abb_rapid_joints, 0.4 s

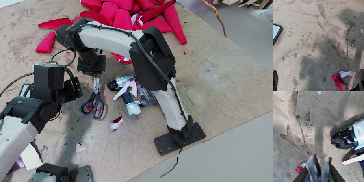R joints 36 118 105 -73 7 57, 345 0 123, 14 -5 -99, -36 -93 0, 23. L joints -32 57 46 -36 -23 -22, 276 134 188, 73 0 -68, -1 -100 -1, 98. Camera -123 0 709, 48 -18 -86, -36 -93 0
T_ROB_R: MoveAbsJ [36.4,117.8,105.1,-72.8,6.9,57.3], vmax, fine, tool0;
T_ROB_R: g_MoveTo 22.9;
T_ROB_L: MoveAbsJ [-32.4,57.4,46.0,-36.2,-23.0,-22.3], vmax, fine, tool0;
T_ROB_L: g_MoveTo 97.7;

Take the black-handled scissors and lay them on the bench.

T_ROB_R: MoveAbsJ [36.4,117.9,105.1,-72.8,6.9,57.3], vmax, fine, tool0;
T_ROB_R: g_MoveTo 0.0;
T_ROB_L: MoveAbsJ [-32.1,57.1,47.0,-37.8,-22.8,-22.8], vmax, fine, tool0;
T_ROB_L: g_MoveTo 98.0;
